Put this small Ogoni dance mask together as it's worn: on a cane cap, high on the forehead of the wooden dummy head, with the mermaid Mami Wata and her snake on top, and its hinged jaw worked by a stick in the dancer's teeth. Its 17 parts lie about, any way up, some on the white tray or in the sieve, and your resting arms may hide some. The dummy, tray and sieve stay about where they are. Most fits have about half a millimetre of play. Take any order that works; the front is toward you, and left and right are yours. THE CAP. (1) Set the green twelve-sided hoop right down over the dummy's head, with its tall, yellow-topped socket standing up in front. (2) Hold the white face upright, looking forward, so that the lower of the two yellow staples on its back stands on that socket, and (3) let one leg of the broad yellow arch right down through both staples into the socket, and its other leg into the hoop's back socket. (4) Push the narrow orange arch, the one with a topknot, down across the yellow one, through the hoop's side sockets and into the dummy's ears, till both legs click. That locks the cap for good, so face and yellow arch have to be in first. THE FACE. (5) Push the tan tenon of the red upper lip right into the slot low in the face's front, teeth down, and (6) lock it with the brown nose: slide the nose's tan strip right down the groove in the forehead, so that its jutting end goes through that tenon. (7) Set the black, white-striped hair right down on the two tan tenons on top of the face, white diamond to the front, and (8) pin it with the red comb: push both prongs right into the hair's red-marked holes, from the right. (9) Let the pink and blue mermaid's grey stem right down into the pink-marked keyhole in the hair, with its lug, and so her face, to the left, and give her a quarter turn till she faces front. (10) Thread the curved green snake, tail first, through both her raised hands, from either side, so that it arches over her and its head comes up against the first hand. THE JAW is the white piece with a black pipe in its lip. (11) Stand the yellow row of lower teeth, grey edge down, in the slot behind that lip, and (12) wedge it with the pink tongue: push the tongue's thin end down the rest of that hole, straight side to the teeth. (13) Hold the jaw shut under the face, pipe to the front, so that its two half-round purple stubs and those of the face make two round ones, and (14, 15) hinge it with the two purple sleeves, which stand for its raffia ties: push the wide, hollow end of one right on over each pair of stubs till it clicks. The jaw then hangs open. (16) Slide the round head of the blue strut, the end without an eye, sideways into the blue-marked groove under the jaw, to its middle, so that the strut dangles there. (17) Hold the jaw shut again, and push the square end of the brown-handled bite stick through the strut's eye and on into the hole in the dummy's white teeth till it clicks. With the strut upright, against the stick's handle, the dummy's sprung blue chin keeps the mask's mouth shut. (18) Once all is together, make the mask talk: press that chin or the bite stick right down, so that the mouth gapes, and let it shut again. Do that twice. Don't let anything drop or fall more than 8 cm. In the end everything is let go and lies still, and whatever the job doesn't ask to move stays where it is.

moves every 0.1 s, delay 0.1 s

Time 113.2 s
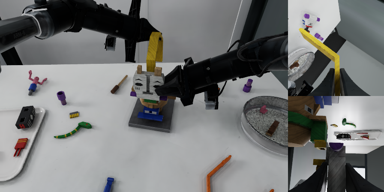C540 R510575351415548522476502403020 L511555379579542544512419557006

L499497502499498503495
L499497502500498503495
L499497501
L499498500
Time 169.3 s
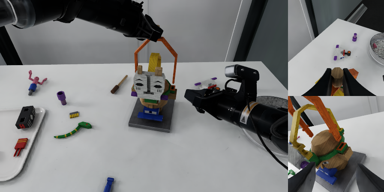C540 R530580343444528578578547540050 L510549367576543548552504415014

L499503500499500500490
L498506500498500500490
L498507500
L499507500
L500507500
L500505500
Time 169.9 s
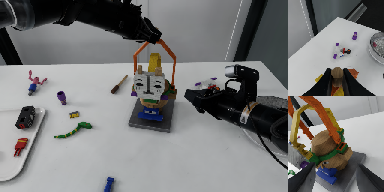C540 R530580343444528578578547540050 L510551367576543548552502415014

L500503500
hold
hold
hold
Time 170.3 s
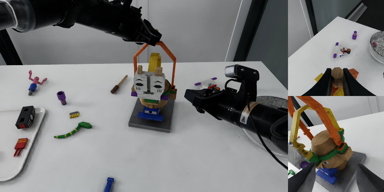C540 R530580343444528578578547540050 L510552367576543548552502415014

L500502500
hold
hold
L500502500
L500502500
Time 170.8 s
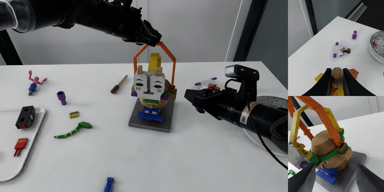C540 R530580343444528578578547540050 L510552367576543548552503415014

L500503500
L500503500
L500506501
L500507501
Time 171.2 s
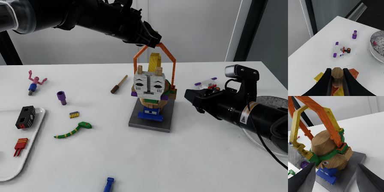C540 R530580343444528578578547540050 L510553366576543548552503415014

L500506501
L501507500
L500509501
L500508501
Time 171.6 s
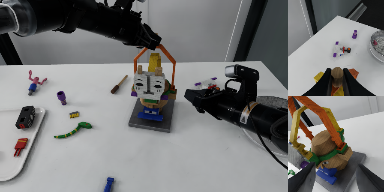C540 R530580343444528578578547540050 L510554366577543548552502415014

L500509501
L500510501
L500509501
L501510501
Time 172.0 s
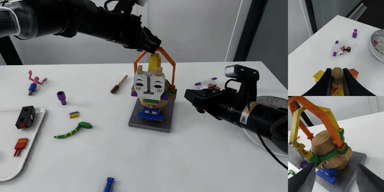C540 R530580343444528578578547540050 L510556366577543548552502415014

L501511501
L501510501
L501510501
L500511502
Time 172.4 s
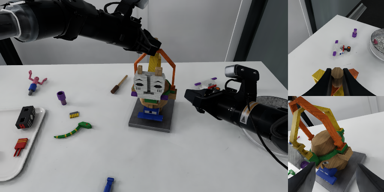C540 R530580343444528578578547540050 L510557366577542548552503414014

L500513502
L500514502
L500515502
L500516502
